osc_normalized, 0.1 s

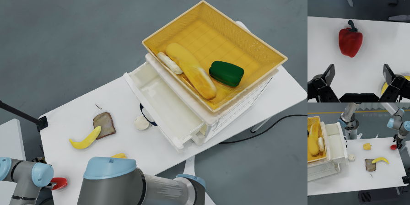R 179 629 112, 0 0 -100, 85 53 0, 88. Camera 151 -1 1053, 39 16 -91, 7 -99 -15

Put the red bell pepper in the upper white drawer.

[-0.047, 0.016, -0.029, -0.001, 0.000, 0.073, -0.99]
